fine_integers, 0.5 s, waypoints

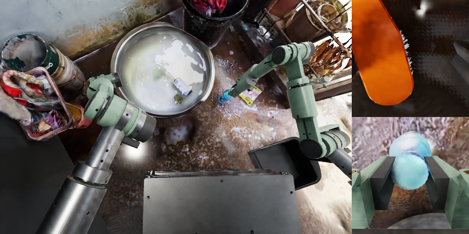R 583 -163 158, 0 1 -100, -87 49 0, 27. L 482 487 18, -12 9 -99, 68 73 -2, 75. Camera 312 200 896, 17 -8 -98, 0 -100 8
58326,-16260,15790,-15840,27074,55,2676,48213,48709,1830,-10943,-27852,-568,7540

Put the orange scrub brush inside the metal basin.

58202,-16427,15540,-15763,27149,89,0,47002,47512,1822,-7294,-29423,142,7540
